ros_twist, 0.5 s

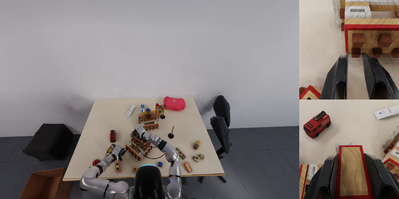R 392 103 171, 54 66 -52, 78 -62 2, 31. L 296 193 55, 69 -53 -49, -61 -80 0, 17. Camera -61 -8 1004, 70 1 -72, 2 -100 1

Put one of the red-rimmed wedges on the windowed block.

right_twist: {linear: {x: -0.003, y: 0.004, z: -0.034}, angular: {x: -0.01, y: 0.00, z: 0.00}}
right_gripper: {position: 0.000}
left_twist: {linear: {x: 0.000, y: 0.000, z: 0.000}, angular: {x: 0.00, y: 0.00, z: 0.00}}
left_gripper: {position: 0.017}
